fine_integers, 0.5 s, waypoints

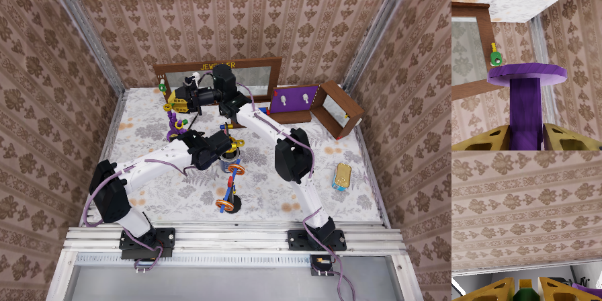R 358 184 347, -25 97 2, -12 -1 -99, 14. L 300 180 243, 73 57 -37, -55 82 16, 20. Camera -172 -22 947, 50 4 -86, 2 -100 -4
35803,18375,34728,-15532,-1021,2982,1421,30018,17982,24282,-4819,19336,5464,2014

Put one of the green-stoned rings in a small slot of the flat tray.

35642,18058,36982,-15303,-1324,2806,0,29606,17580,22518,-4696,20099,5390,0
